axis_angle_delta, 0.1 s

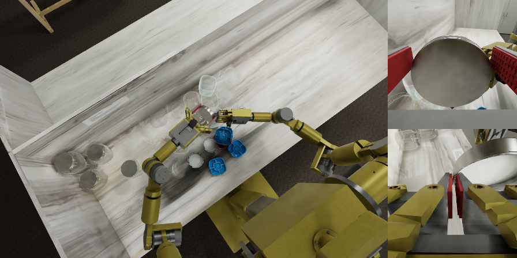R 533 -29 235, 55 82 12, 6 -19 98, 4. L 537 -30 299, 20 -95 -22, -98 -21 1, 82. Camera 333 186 1257, 18 -12 -98, -57 -82 0

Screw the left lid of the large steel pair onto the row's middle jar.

right position: 0.0 0.0 0.0; gripper: 0.0
left position: 0.0 0.0 0.0; gripper: 6.9
